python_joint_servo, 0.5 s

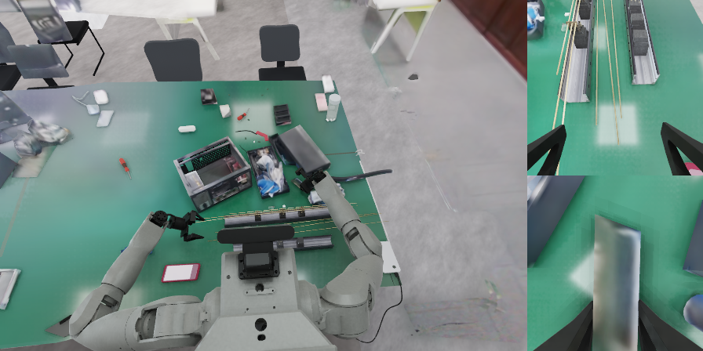R joints -36 -33 42 60 -10 -42 40, 721 -281 16, 33 28 -90, 66 -75 1, 37. L joints 1 60 -19 -101 21 3 69, 449 269 152, -1 -79 -61, -100 2 0, 89. Camera -99 -12 1382, 56 -3 -83, -8 -100 -2
right.servo_j([-0.628, -0.578, 0.731, 1.052, -0.180, -0.740, 0.697])
right.gripper.move(0.037)
left.servo_j([0.016, 1.056, -0.334, -1.757, 0.367, 0.051, 1.207])
left.gripper.move(0.089)

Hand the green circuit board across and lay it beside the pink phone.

right.servo_j([-0.639, -0.607, 0.726, 1.104, -0.181, -0.783, 0.721])
right.gripper.move(0.000)
left.servo_j([0.045, 1.019, -0.358, -1.771, 0.340, 0.095, 1.194])
left.gripper.move(0.090)
